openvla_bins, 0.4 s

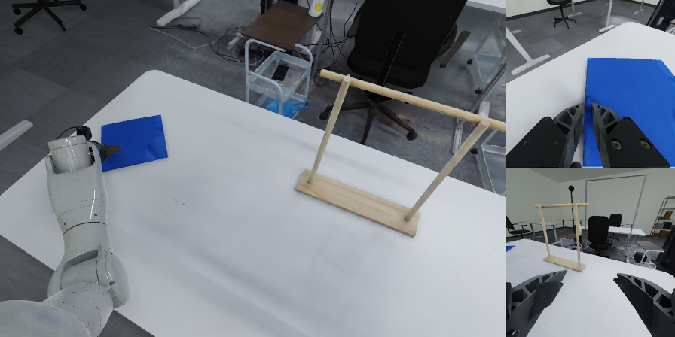R 465 272 463, 7 -63 78, 100 7 -3, 79. L -472 -51 987, -20 -12 97, 96 -23 16, 9. Camera 787, 0 -59 -81

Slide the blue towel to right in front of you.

128 128 128 128 128 128 255 134 131 124 128 131 132 0
